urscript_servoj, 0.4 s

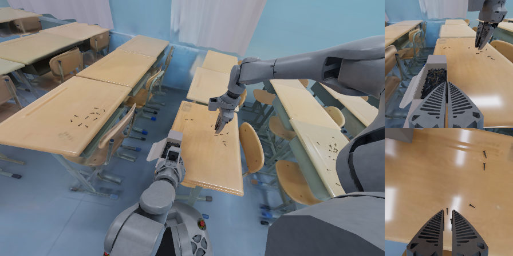R joints 56 -55 -133 -91 35 -37 52, 519 -364 48, 0 0 -100, 97 -25 0, 21. L joints 82 1 44 -138 16 58 10, 380 -104 55, 73 -34 -60, -43 -90 0, 2. Base. Head -18 48. Camera 54 8 613, 63 -29 -72, -26 -95 17
servoj([0.9853, -0.9685, -2.3254, -1.5820, 0.6089, -0.6392, 0.9108]) # right
rq_move(211) # right
servoj([1.4275, 0.0177, 0.7705, -2.4150, 0.2842, 1.0199, 0.1742]) # left
rq_move(250) # left
set_base([0.000, 0.000, 0.0000])
set_head([-0.3108, 0.8334])

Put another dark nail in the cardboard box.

servoj([0.9711, -0.9656, -2.3254, -1.5751, 0.6090, -0.6319, 0.9032]) # right
rq_move(207) # right
rq_move(255) # left
set_head([-0.3101, 0.8307])
